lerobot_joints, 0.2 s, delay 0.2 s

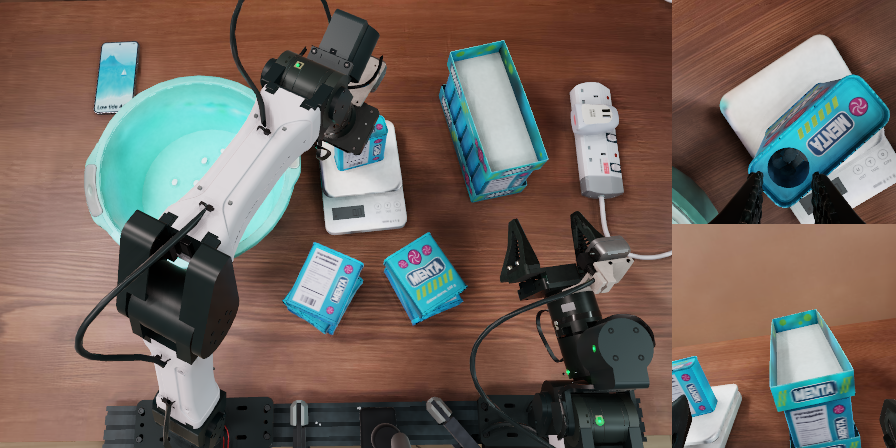R joints 1 2 1 1 -9 13, 244 -220 196, 99 17 -2, 16 -96 -22, 88. L joints -29 114 100 -57 -1 1, 409 38 156, 30 -16 -94, -48 -88 0, 22. Camera 25 43 903, 30 1 -95, -1 -100 -2
{"right_j1.pos": 1.2, "right_j2.pos": 2.4, "right_j3.pos": 0.5, "right_j4.pos": 1.4, "right_j5.pos": -9.2, "right_j6.pos": 12.7, "right_grip.pos": 100, "left_j1.pos": -28.6, "left_j2.pos": 114.3, "left_j3.pos": 100.4, "left_j4.pos": -56.7, "left_j5.pos": -0.8, "left_j6.pos": 1.0, "left_grip.pos": 25}

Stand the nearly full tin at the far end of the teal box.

{"right_j1.pos": 18.3, "right_j2.pos": 28.3, "right_j3.pos": 11.4, "right_j4.pos": 9.4, "right_j5.pos": 6.2, "right_j6.pos": 11.8, "right_grip.pos": 100, "left_j1.pos": -23.9, "left_j2.pos": 112.1, "left_j3.pos": 104.2, "left_j4.pos": -65.6, "left_j5.pos": 2.6, "left_j6.pos": 7.1, "left_grip.pos": 25}
